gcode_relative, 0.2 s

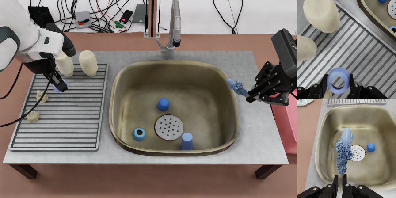R 389 -268 317, -1 57 -82, 100 1 0, 12. L 476 300 249, 13 -10 -99, -75 -67 -3, 44. Camera -1 7 873, 56 1 -83, 2 -100 0

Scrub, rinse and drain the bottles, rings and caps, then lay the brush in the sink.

T1 G91 G1 X0.0 Y0.0 Z0.0 A0.0 B0.0 C0.0 S0.0
T2 G91 G1 X0.5 Y1.3 Z-19.7 A-0.1 B-0.1 C0.1 S3.9
